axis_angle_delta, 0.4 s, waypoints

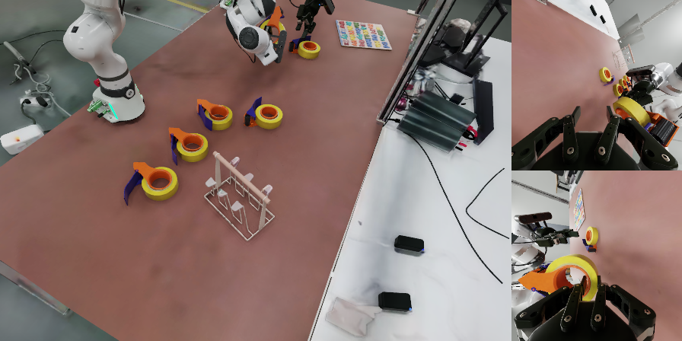R 399 2 180, -9 85 -52, 10 -51 -85, 27. L 487 163 188, 3 -83 -55, -40 -52 76, 61. Camera 851 -1134 873, -22 55 -80, 89 45 6

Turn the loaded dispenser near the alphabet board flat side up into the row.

right position: -0.2 1.3 -2.3; rotation: -0.41 -0.66 0.63 48.6; gripper: 0.0
left position: 0.4 6.6 -3.0; rotation: 0.94 0.25 0.24 29.9; gripper: 6.1
